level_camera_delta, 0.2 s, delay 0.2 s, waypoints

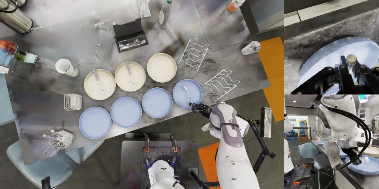R 396 940 23, -44 82 38, -90 -40 -17, 15. Camera 988, 6 99 9, 100 -6 0

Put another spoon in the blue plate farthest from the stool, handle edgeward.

R498508504500498500485
